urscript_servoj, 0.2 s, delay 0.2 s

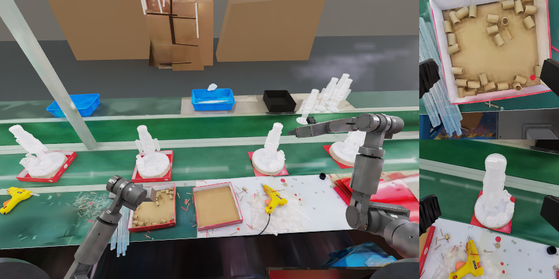R joints 133 -66 -76 -98 19 102 -15, 706 -419 422, 68 21 -70, 29 -96 0, 96. L joints 74 100 -76 -95 21 101 -25, 496 317 165, 31 0 -95, 0 -100 0, 96. Torso joints 204. Base. Camera 61 1 975, 73 0 -69, 0 -100 0
servoj([2.3225, -1.1507, -1.3277, -1.7108, 0.3268, 1.7725, -0.2614]) # right
rq_move(0) # right
servoj([1.2842, 1.7459, -1.3278, -1.6654, 0.3734, 1.7632, -0.4445]) # left
rq_move(0) # left
set_torso([0.204])
set_base([0.000, 0.000, 0.0000])

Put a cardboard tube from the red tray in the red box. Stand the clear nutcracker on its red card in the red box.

set_base([0.019, -0.002, 0.0000])
